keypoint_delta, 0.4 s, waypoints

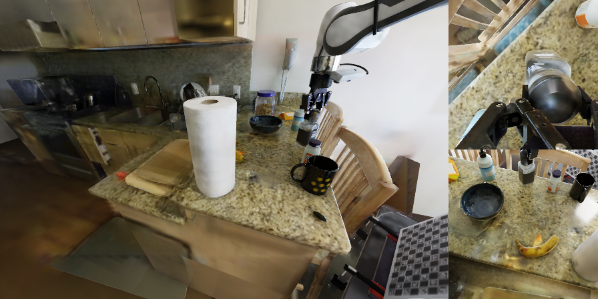R 366 223 616, 2 100 -2, -90 1 -44, 56. Camera 378, -1 53 85, 100 2 0

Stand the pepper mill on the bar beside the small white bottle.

R505523499461501487533500520
